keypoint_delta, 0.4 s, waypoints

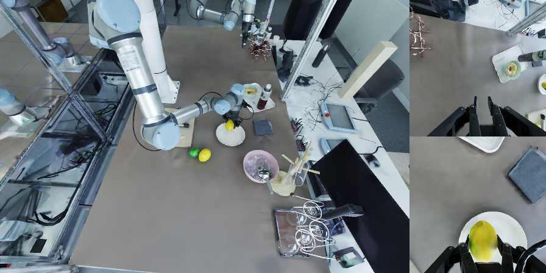R 186 942 753, 0 100 -1, 77 0 -64, 63. L 326 757 1433, -3 96 -29, -7 -29 -96, 30. Camera 1001, 1 82 57, 100 -1 0

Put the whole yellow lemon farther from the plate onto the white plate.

R500510500531500475470501526 L500500500500499496500501504
